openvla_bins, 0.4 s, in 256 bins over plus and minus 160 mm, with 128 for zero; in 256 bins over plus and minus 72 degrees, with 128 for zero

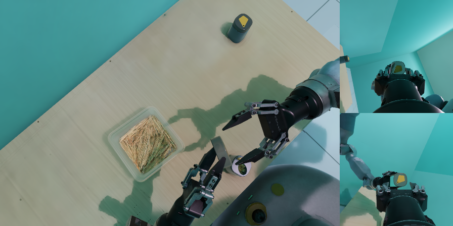R 118 62 452, -87 44 -23, -38 -89 -26, 75. L 89 77 441, 44 -86 -26, 0 30 -96, 52. Camera 756, 0 -19 -98

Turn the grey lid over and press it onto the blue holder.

119 133 124 128 128 128 74 128 128 130 128 128 129 73
